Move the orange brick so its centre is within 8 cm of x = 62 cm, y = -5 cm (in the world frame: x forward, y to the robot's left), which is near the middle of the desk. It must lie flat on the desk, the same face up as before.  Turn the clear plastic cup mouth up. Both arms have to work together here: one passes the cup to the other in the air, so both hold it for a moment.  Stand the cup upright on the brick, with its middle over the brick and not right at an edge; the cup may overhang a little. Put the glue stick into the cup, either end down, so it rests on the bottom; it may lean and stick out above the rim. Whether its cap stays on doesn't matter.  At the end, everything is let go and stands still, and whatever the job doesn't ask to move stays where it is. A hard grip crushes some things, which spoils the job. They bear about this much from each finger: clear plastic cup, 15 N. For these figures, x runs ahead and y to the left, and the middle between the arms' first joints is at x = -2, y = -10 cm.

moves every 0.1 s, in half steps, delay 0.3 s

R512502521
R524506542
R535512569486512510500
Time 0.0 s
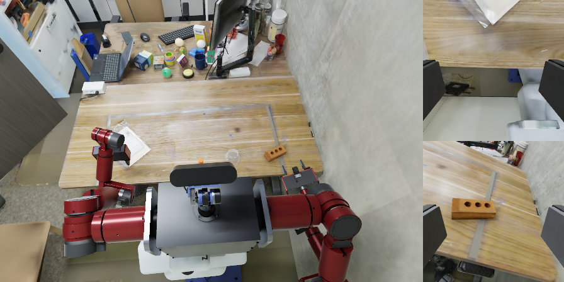C560 R594786382494536593592467519078e605755251 L375787385499600500600501509078e376764339

R544522587469526521500e632552651
R537516597461532527500e607558695
R536514599456538529500
R520506591455540533500
R511502584457540534500
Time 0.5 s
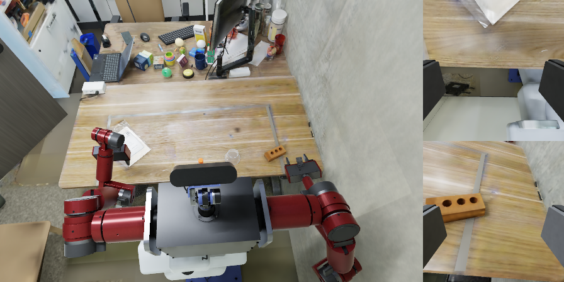C560 R603793396502553585598482509078e622764273 L375787385499600500600501509078e376764339

R502502575457542534500
R493504563454544535500
R482502553454544535500
R477504543454542535500
R468504531454542537500
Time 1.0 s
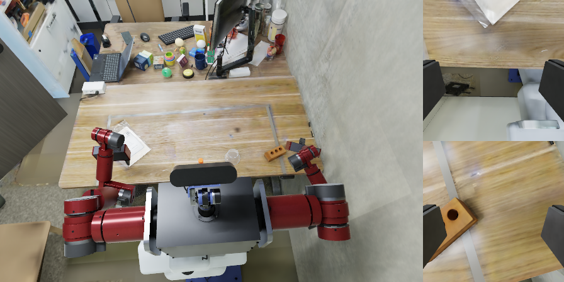C560 R608800414507587548595508471078e620772324 L375787385499600500600501509078e376764339

R463504521452544536500
R456506512450542534500
R450510504450542534500
R452514498455538531500
R458518494461534529500
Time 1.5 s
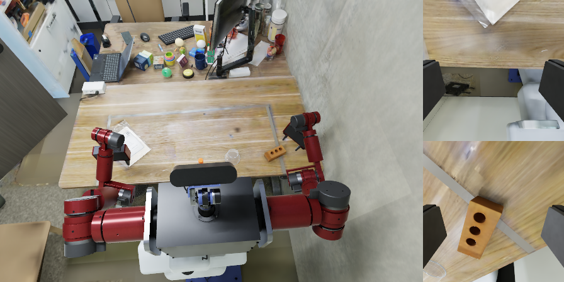C560 R600803421486599503570512429078e608760356 L375787385499600500600501509078e376764339

R473530493478520516500
R487540495494504504500
R493528496
R497508497
hold
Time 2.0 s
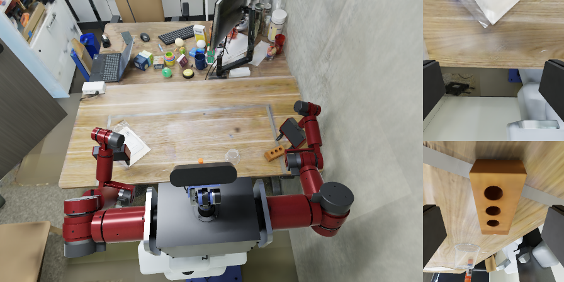C560 R591809420463590480546499411078e605747368 L375787385499600500600501509078e376764339

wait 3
R499512497502502501500
R498524495503504499500
R496534492501504498492
R492538493500500500492
R494530494500500500489
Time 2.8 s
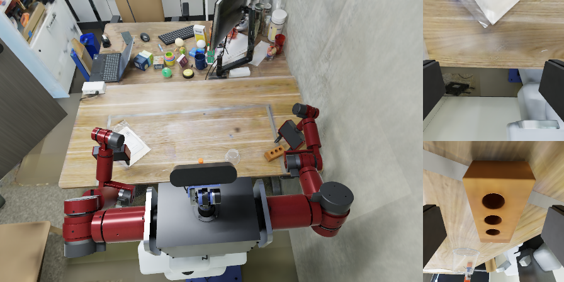C560 R590813419462590480546500411078e604749367 L375787385499600500600501509078e376764339

R495520496498500499491
R499510497498500499460
R500502500500500500460
R500502500500500500460
R500500500500500500460
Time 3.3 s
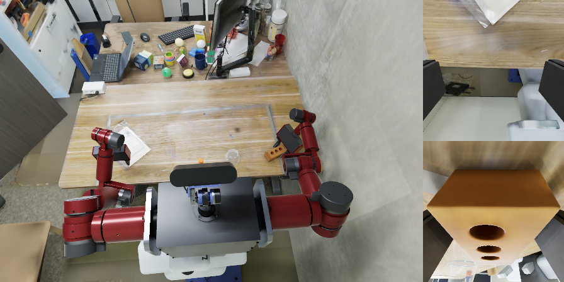C560 R588821418462591481545499411056e603751366 L375787385499600500600501509078e376764339

R500500500500500500460
hold
R490478505
R480458510
R447452524501508504490
R420450536502516507490
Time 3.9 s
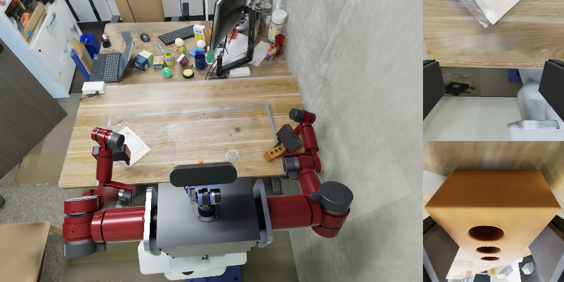C560 R588820418463591480545499411049e602751366 L375787385499600500600501509078e376764339

R397456541503522510490
R385464541502526511490
R380472537500528513490
R376478536500530513490
R375484531502530511490
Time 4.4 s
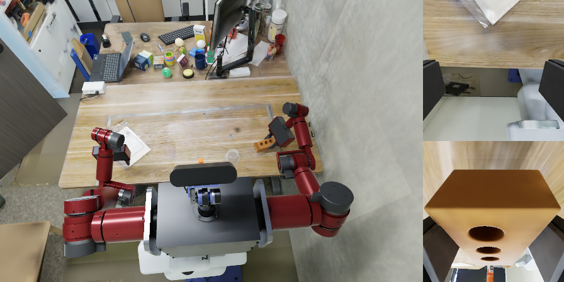C560 R570809426455589487531502405049e595750368 L375787385499600500600501509078e376764339

R375488527502528511490
R372492522500530513490
R370496521500530513490
R370502517502530513490
R371504513501532515490
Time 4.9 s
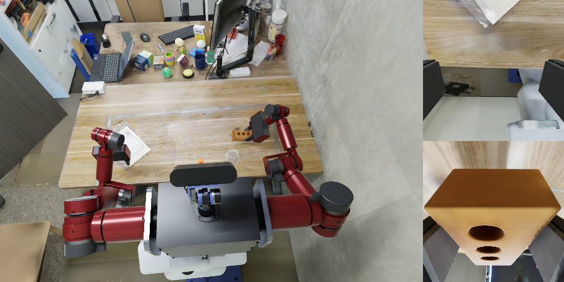C560 R537803436444583503502505400048e580752366 L375787385499600500600501509078e376764339

R371510507499532515490
R370516502500532513490
R370522498500534513490
R372528492499534515490
R392538488500530513490
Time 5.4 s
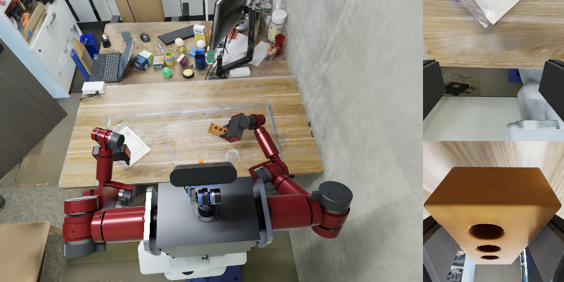C560 R504804442439575524469505405048e564754359 L375787385499600500600501509078e376764339

R412548487499526510490
R451546489498512506508
R484540492
R498532499
R502526501
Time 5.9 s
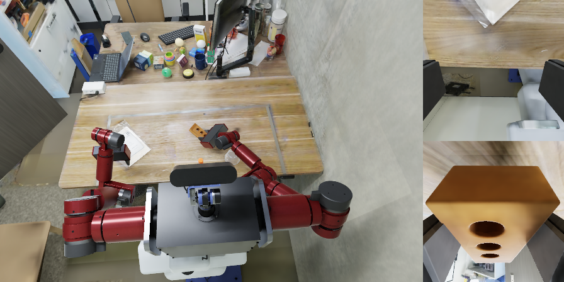C560 R477814441440568542443500418048e551751352 L375787385499600500600501509078e376764339

R502514501
R502504501
hold
hold
hold
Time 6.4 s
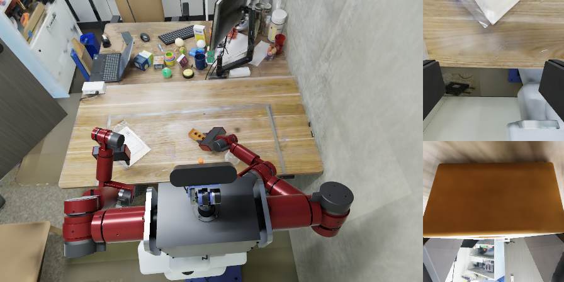C560 R476820441439568542443499418048e550747356 L375787385499600500600501509078e376764339

R503502499501500498530
R503500499501500498530
R503484497500500500516
R508468494
R525450483499490491500
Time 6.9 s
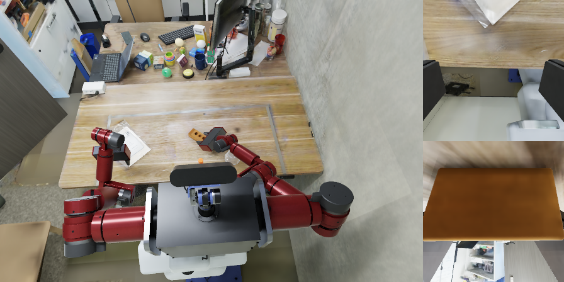C560 R476820441440568542443500418070e550748355 L375787385499600500600501509078e376764339

R539436473496482480500
R565430463495468466500
R586430451491456457500
R596434448493454453500
R599444445493454451500e526478536
